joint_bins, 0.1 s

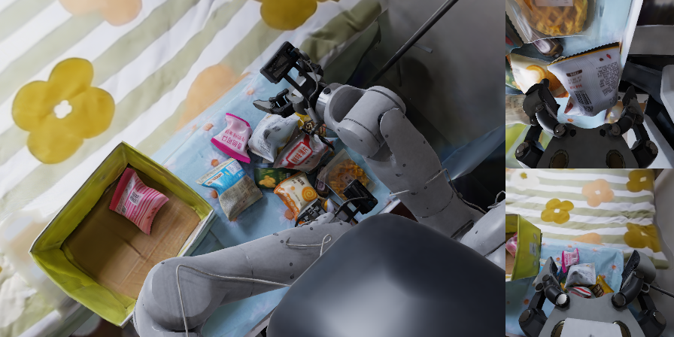R joints -88 -80 92 -127 -77 -4 64, 459 -236 244, 81 14 -57, 16 -99 -1, 121. L joints 10 -106 34 -89 11 25 -47, 162 -145 48, 7 -20 -98, -100 -3 -6, 120. Camera 223 29 1179, 14 -12 -98, -66 -75 0

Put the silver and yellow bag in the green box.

128 128 128 128 128 128 128 255 128 128 128 128 128 128 128 243
